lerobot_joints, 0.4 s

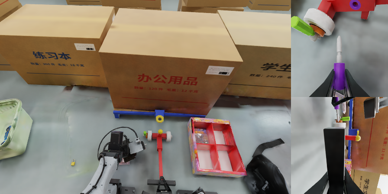R joints 122 112 42 -82 61 67, 61 -22 88, 97 9 -23, 23 -1 97, 16. L joints -1 59 19 -20 29 61, 218 115 46, 42 -49 -76, -88 -41 -22, 15. Camera -57 55 863, 62 2 -79, 5 -100 1
{"right_j1.pos": 122.2, "right_j2.pos": 111.8, "right_j3.pos": 41.6, "right_j4.pos": -81.9, "right_j5.pos": 60.6, "right_j6.pos": 67.0, "right_grip.pos": 16, "left_j1.pos": -0.6, "left_j2.pos": 59.2, "left_j3.pos": 18.6, "left_j4.pos": -19.9, "left_j5.pos": 29.1, "left_j6.pos": 60.7, "left_grip.pos": 16}

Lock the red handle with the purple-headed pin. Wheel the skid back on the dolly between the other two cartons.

{"right_j1.pos": 122.2, "right_j2.pos": 111.8, "right_j3.pos": 41.6, "right_j4.pos": -81.9, "right_j5.pos": 60.6, "right_j6.pos": 67.0, "right_grip.pos": 0, "left_j1.pos": -3.2, "left_j2.pos": 68.1, "left_j3.pos": 23.4, "left_j4.pos": -16.2, "left_j5.pos": 35.5, "left_j6.pos": 76.0, "left_grip.pos": 0}
